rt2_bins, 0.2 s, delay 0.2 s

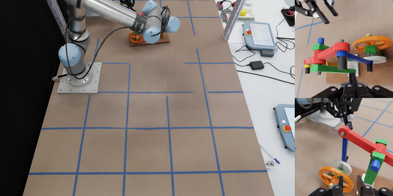R 429 -111 197, -44 69 -58, 84 54 0, 26. L 345 30 205, 54 -38 -75, -83 -12 -54, 0. Camera 426 -1138 1018, 0 51 -86, 100 -1 0

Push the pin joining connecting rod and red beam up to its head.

0 128 128 128 128 128 128 181 128 128 128 128 128 129 255
